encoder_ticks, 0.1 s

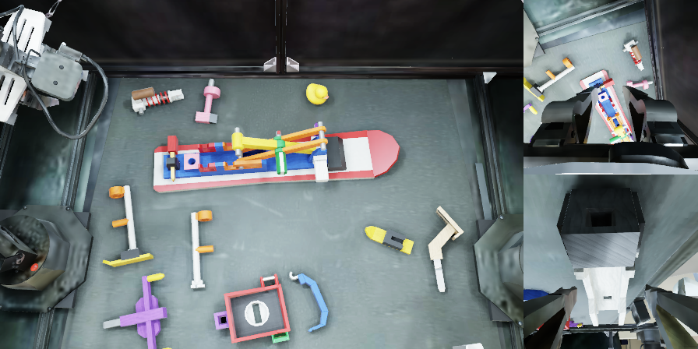R joints 66 -9 57 114 -36 115, -215 -241 57, -10 61 -78, -99 -12 3, 60. L joints 57 -29 17 1 88 74, 215 343 286, 21 -12 -97, 93 -28 23, 29. Camera -127 -7 849, 35 5 -94, 3 -100 -4
2797,1951,2700,3341,1637,3353,60,2692,1716,2246,2060,3044,2886,29

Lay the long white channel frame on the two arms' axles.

2766,2009,2701,3274,1664,3402,60,2692,1716,2246,2060,3044,2886,29
